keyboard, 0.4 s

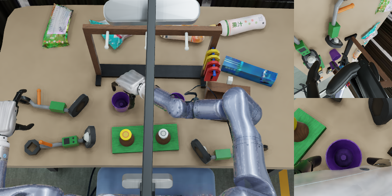R -87 1217 493, -39 87 -32, -63 0 77, 83, tips -15 74 147, -24 141 153, -27 73 96, -43 81 86, -57 79 69. L -384 1099 408, 64 59 49, -15 -53 83, 99, tips 29 60 145, 40 150 147, 37 72 86, 53 78 76, 67 77 62. Camera 1278, 0 93 38, 100 0 0

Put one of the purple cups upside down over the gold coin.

R> a4 f8 s3
